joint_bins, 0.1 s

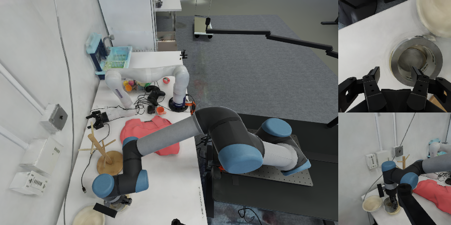R joints -171 -35 62 -117 -90 -61, 768 255 99, 0 0 -100, 94 -34 0, 57. Camera 538 414 1010, -2 -61 -80, -100 3 0

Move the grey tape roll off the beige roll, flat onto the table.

128 130 128 127 128 128 150
